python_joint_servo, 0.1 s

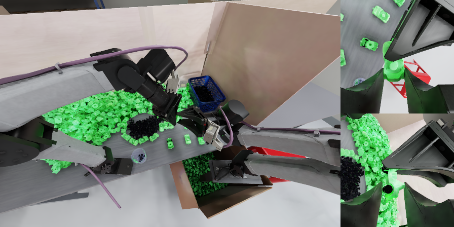R joints 37 68 16 64 -64 -58, 151 -21 241, -20 98 10, 37 -2 93, 33. L joints -56 84 87 -62 16 -22, 135 5 248, 5 -56 -82, -63 -66 41, 31. Camera -75 -1 569, 61 3 -79, 3 -100 -2
right.servo_j([0.646, 1.181, 0.284, 1.114, -1.116, -1.009])
right.gripper.move(0.033)
left.servo_j([-0.970, 1.472, 1.519, -1.077, 0.277, -0.390])
left.gripper.move(0.031)

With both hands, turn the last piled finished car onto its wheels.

right.servo_j([0.657, 1.234, 0.275, 1.166, -1.064, -1.220])
right.gripper.move(0.028)
left.servo_j([-1.037, 1.434, 1.541, -1.063, 0.074, -0.316])
left.gripper.move(0.000)
